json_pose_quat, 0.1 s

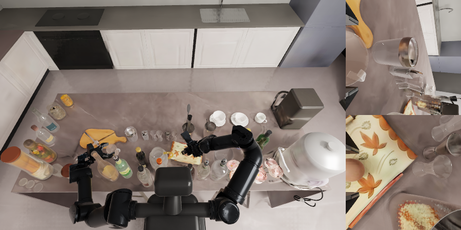R 430 -99 70, 35 22 -91, 52 -85 0, 58. L 441 448 88, 60 -73 -34, -77 -64 1, 86. Camera -100 -13 1297, 57 1 -82, 0 -100 -1
{"right": {"position": [0.430, -0.099, 0.070], "rotation": [0.059, -0.941, -0.265, -0.201], "gripper": 0.058}, "left": {"position": [0.441, 0.448, 0.088], "rotation": [0.248, 0.740, -0.347, 0.520], "gripper": 0.086}}

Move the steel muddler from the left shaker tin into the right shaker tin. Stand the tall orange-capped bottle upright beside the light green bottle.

{"right": {"position": [0.442, -0.105, 0.113], "rotation": [0.064, -0.939, -0.267, -0.207]}, "left": {"position": [0.436, 0.447, 0.151], "rotation": [0.250, 0.739, -0.371, 0.504], "gripper": 0.087}}
